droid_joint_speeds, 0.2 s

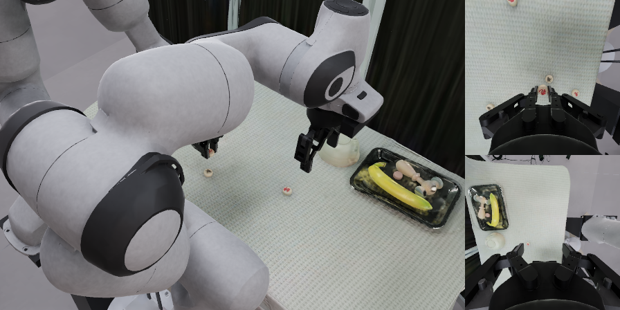R joints 0 -40 -1 -154 -1 114 45, 334 -257 313, 0 -1 -100, -100 -1 0, 85. L joints -16 3 -9 -157 2 160 18, 358 80 76, 0 0 -100, -100 1 0, 22. Camera -274 -567 1021, 51 45 -73, 67 -74 0

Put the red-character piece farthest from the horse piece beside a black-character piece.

[0.00, 0.00, 0.00, 0.00, 0.00, 0.00, 0.00, 0.00, -0.03, -0.06, -0.03, -0.07, -0.02, 0.02, -0.04, 1.00]
